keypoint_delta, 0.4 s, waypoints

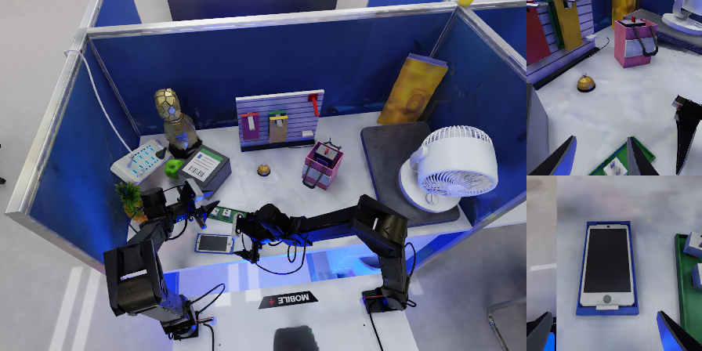R -83 890 349, -81 58 5, 6 0 100, 80. L -159 798 454, 79 25 56, 57 0 -82, 40. Camera 939, 0 83 56, 100 0 0

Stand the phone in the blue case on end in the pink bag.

R480538501499501496500501505 L500500500497500504503500496
